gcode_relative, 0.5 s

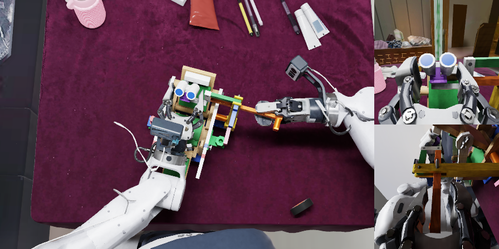R 427 -137 215, -3 100 -1, 0 -1 -100, 33. L 468 27 239, 91 -23 34, -25 -97 1, 62. Camera 118 21 1326, 24 0 -97, 2 -100 0

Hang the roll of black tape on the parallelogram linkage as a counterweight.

T1 G91 G1 X-6.3 Y-54.3 Z4.0 A-0.1 B0.0 C-5.8 S34.1
T2 G91 G1 X-22.7 Y4.0 Z16.0 A0.0 B0.0 C0.0 S61.9
